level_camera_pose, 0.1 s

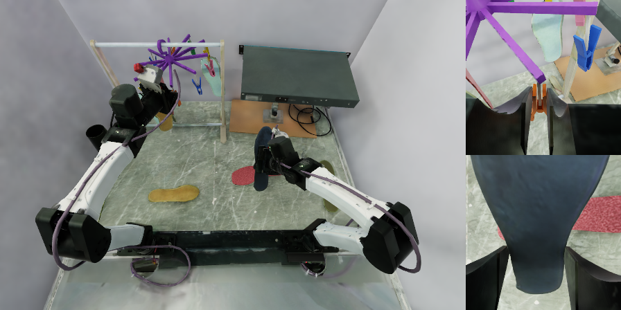R 136 727 395, -26 72 65, 96 25 11, 58. L -189 498 545, 41 5 91, 91 -2 -41, 14. Camera 856, 2 85 52, 100 -2 0
R534682349474572565596525511058 L453625386541505591591498459014

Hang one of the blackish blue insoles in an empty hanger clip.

R523678353465559573594527522017 L453623387540502592592499460000
